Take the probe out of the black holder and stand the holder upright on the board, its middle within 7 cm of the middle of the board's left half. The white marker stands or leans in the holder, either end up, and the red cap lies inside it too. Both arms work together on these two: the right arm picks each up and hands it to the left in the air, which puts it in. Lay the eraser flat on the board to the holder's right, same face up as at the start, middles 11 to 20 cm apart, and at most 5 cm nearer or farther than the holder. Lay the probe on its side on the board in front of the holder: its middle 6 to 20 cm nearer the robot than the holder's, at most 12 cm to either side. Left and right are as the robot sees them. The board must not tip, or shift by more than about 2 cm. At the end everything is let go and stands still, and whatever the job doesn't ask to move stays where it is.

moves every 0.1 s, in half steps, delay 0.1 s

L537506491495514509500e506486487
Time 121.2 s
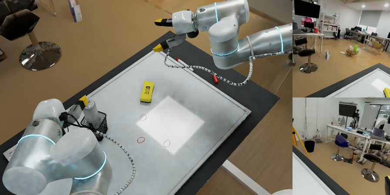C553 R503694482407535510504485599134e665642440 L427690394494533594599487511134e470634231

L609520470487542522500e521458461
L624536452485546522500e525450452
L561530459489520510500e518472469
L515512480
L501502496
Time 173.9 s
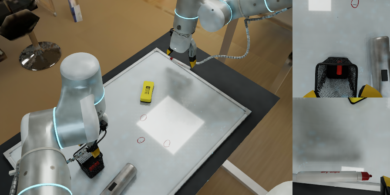C553 R537739480490598486416499554120e638606440 L449717355496600497570500428050e468612244

R413510375476460532500e518548514
R408500366477456534500e518552512
R411490357477456538500e518556512
R406474354478456542500e516556510
R412462353478456544500e516558510
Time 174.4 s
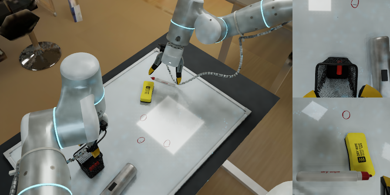C553 R516738451472588462405479522120e641617443 L449717355496600497570500428050e468612244

R415450357480458545500e513560508
R422440364482464547500e513560506
R429432371484466547500e511556505
R440428379486470544500e508554503
R449426394488474544500e508550501
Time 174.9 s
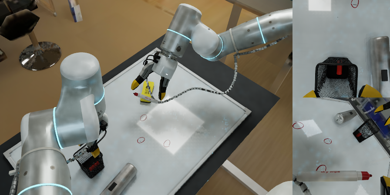C553 R495724418458566438419442494120e644631445 L449717355496600497570500428050e468612244

R458428407490478540500e506546499
R469436422491484534500e504538499
R475444439494486527500e502532500
R486460456495490519500e502524500
R488474475498496512500e502514500
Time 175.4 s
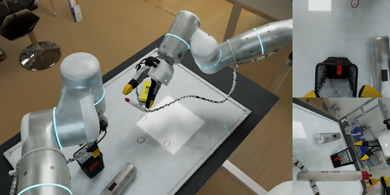C553 R486707397452546425444418486120e646641445 L449717355496600497570500428050e468612244

R497490490e502506500
R499498496
hold
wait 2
L509502507501498496500e498506500
L531506522508494483500e495530497
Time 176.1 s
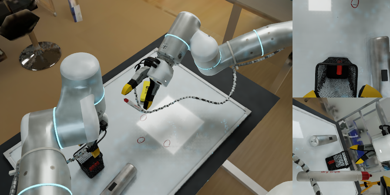C553 R485706396451544425446417487120e646643445 L450717355497600497570500428050e468614244

L557508546517490465500e490560489
L578506566527488450500e490588487
L587494583534484439500e492608489
L586480591535482432500e497622494
L574464592537482432500e502628500
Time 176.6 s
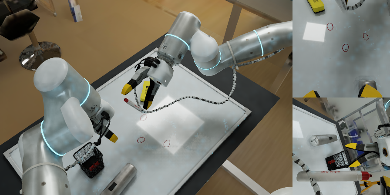C553 R485706396451544425446417487120e646643445 L469715372536591520573485433050e467631242

L560450592537482432500e509626507
L544444583535484436500e514616512
L524450567529486445500e516598516
L513462549522490458500e514576516
L502478530513494476500e510546513
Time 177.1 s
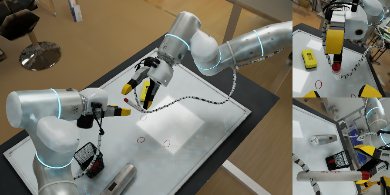C553 R485706396451544425446417487120e646643445 L482700392572549549568465435050e469659243

L500494514505498491500e503518508
L499500506
hold
hold
hold
L505502503500500500486
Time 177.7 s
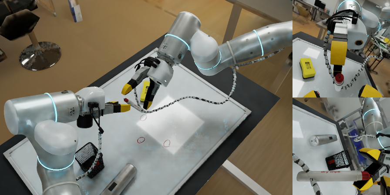C553 R485706396451544425446417487120e646643445 L482698395574541552566463435050e470664244

L507504505500500500486
L509506505500500500492
L511506507
L511504505
L509502505
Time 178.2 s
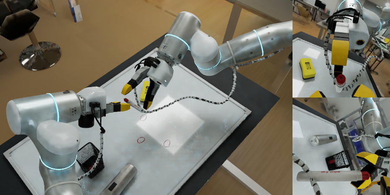C553 R485706396451544425446417487120e646643445 L483699396574541553567463435036e470665245

L509504505
L509504507
L511504505
L511504505
L509504505
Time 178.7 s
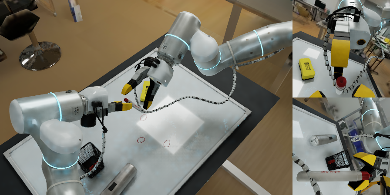C553 R485706396451544425446417487120e646643445 L485700397574541553567463435036e470665246

L509504505
L509504505
L507502503
L506500501498502502464
L504500501498500502464
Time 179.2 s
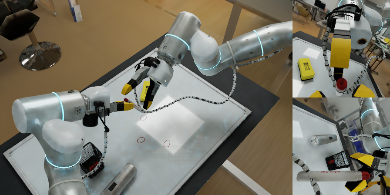C553 R485706396451544425446417487120e646643445 L486701398574541553566463435029e470666246

L504498501500500500479
L502498500500500500485
L502498500500500500486
L502498500500500500486
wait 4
R500498498500500500514
R500498498500500500514
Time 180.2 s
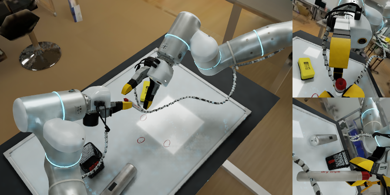C553 R485706396451544425446417487122e646643445 L486701398574542552567463435015e470665246

R500500500500500500510
hold
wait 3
R503498504
R503496508
R505496509
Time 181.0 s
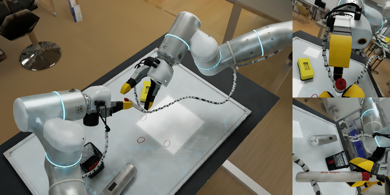C553 R485706396451544425446417487134e646643445 L486701398574542552567463435015e470665246

R505496509
R505496509
R505496509
R505496509
R505496509
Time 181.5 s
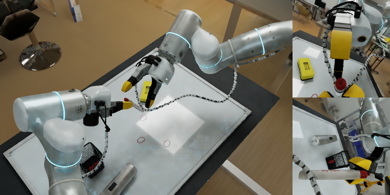C553 R487705398451544425446417487134e647642444 L486701398574542552567463435015e470665246

R503496510
R503496510
R503498508
R503498508
R505498507
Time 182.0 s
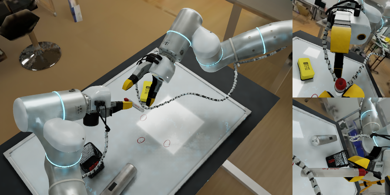C553 R487704399451544425446417487134e648641444 L486701398574542552567463435015e470665246

R503498508
R503500506
hold
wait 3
L495502493501502504490e501498496
L482504470501504518490e503486477
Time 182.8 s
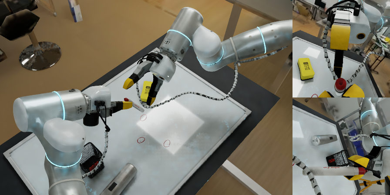C553 R488704400451544425446417487134e649641444 L487701398574543552567464435015e470664245

L457506441499506536490e505470453
L431500415495506551490e508456432
L407492398493506562490e515446421
L389482391492506568490e520438416
L379470388490504568490e525436418
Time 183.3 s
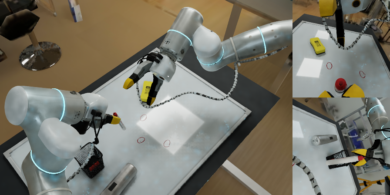C553 R488704400451544425446417487134e649641444 L471705380553573544572489431015e472656235

L384462393489502562490e526438426
L403460413489500550490e524450442
L439468442492498529490e517468463
L476482475498500512490e508486483
L495496491
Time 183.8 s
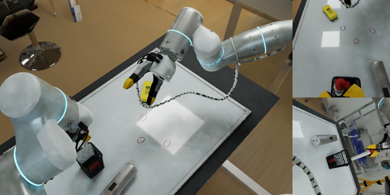C553 R488704400451544425446417487134e649641444 L449698360519592535570513430015e476644221

hold
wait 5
L500510500
L500518500
L502526500
L500530500498500500490
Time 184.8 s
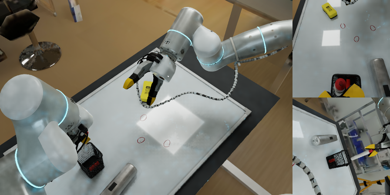C553 R488704400451544425446417487134e649641444 L448701359517592535570514430015e476645220

L500532500
L500530502
L502530502
L500530502
L500530502
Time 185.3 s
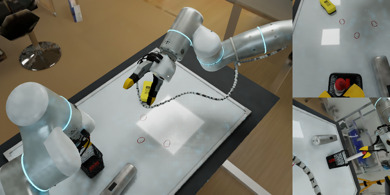C553 R488704400451544425446417487134e649641444 L449708359517592534569513429015e477647220

L500530502
L500530500
L500530500
L498530500
L498530500
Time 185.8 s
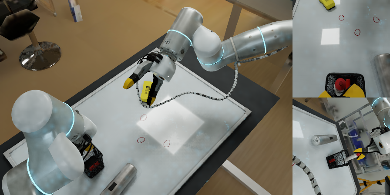C553 R488704400451544425446417487134e649641444 L449715359517592534569513429015e477651220

L498530500
L500532500
L500532500
L500532500
L498530500
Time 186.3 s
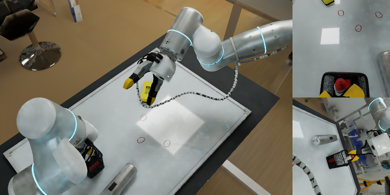C553 R488704400451544425446417487134e649641444 L449722359517592534569513429015e478654221

L498530500
L500530500
L500528500
L500522500
L498514500
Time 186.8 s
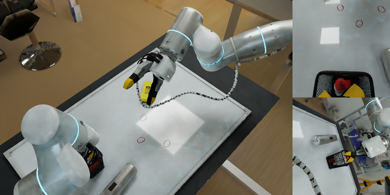C553 R488704400451544425446417487134e649641444 L449728359517592534569513429015e479657221

L498506500500500498514
L498502500500500500509
L498502500500500500506
hold
hold
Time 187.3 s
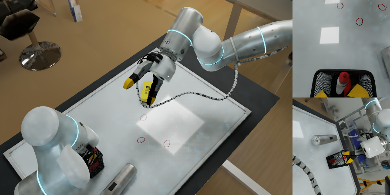C553 R488704400451544425446417487134e649641444 L448730359517592534569513429024e479658221

hold
L500490502
L500480502
L498472502
L499466504
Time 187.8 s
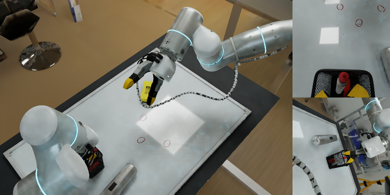C553 R488704400451544425446417487134e649641444 L448728359518592534570512429024e479657221

L500466502
L500466502
L500468502
L500468502
L500468502
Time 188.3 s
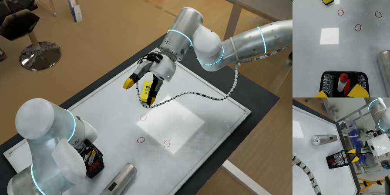C553 R488704400451544425446417487134e649641444 L448721359518592534570512429024e478654221

L500468502
L500468502
L500470502
L500480502
L500492502
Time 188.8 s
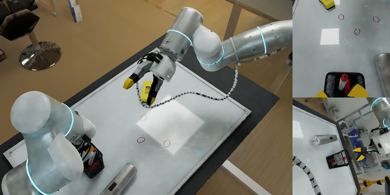C553 R488704400451544425446417487134e649641444 L448714359518592534570513429024e477651220

hold
hold
L471480468499494492500e508494487
L410432394500484474500e524478456
L355376333509474464500e540464430
L356376343514472474500e541466434
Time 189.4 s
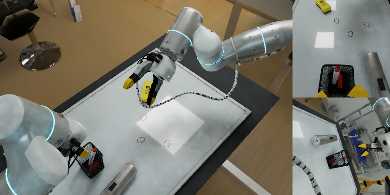C553 R488704400451544425446417487134e649641444 L443706348530589534572503430024e479648218

L414434409509480491500e527484462
L473486469502492500500
hold
hold
hold
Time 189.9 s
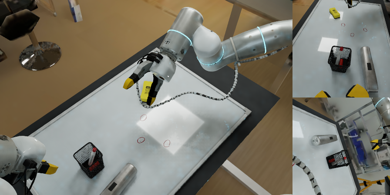C553 R488704400451544425446417487134e649640444 L429694333532585542579500438024e484645210

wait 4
R501502504500500498500e496494501
R500510514505502489500e488476502
R501522532511506478500e476450503
R501528546516510471500e464426503
R500534559519514465500e452408501
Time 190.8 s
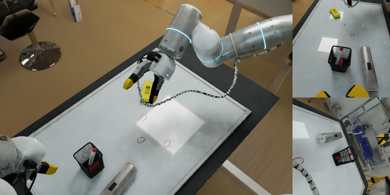C553 R489707405454553429436425486134e645633444 L429694332532585542579501438024e484645210

R501538566525518460500e437396495
R502540570528520458500e423390487
R502540570530522457500e412390476
R502542572534526457500e400396468
R504542570535528459500e393406459
